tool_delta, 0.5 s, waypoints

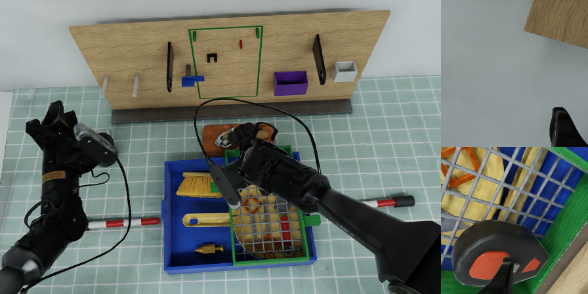R 44 708 328, 1 88 47, -50 -40 76, 87. L -313 583 368, -19 5 98, 27 96 0, 28. Camera 858, -4 89 45, 100 4 0

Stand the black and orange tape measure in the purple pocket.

R499447482491495398501 L500500500500500500501
